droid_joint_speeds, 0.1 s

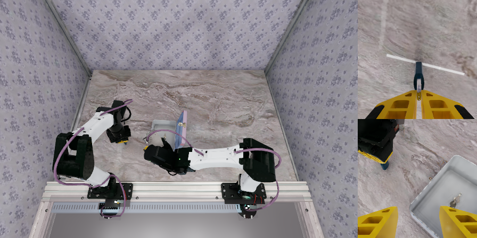R joints 80 96 62 -10 34 27, 169 108 146, 65 49 -58, 61 -79 1, 41. L joints -8 86 52 -57 1 -24, 234 269 52, -2 0 -100, 27 -96 0, 4. Camera -164 -8 945, 50 0 -86, 0 -100 0

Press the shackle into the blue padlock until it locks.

[0.00, 0.00, 0.00, 0.00, 0.00, 0.00, 0.57, 0.01, 0.01, -0.02, 0.02, 0.00, 0.01, 1.00]
